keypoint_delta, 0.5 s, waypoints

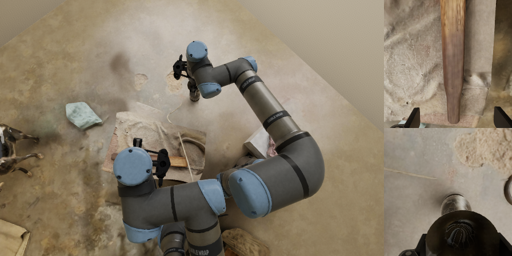R 17 879 364, 0 100 0, 21 0 98, 78. L -205 665 -6, -28 96 3, -9 0 -100, 87. Camera 1059, 0 99 16, 100 0 0

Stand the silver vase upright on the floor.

R500505500509501540491501461 L500500500500500496500500504
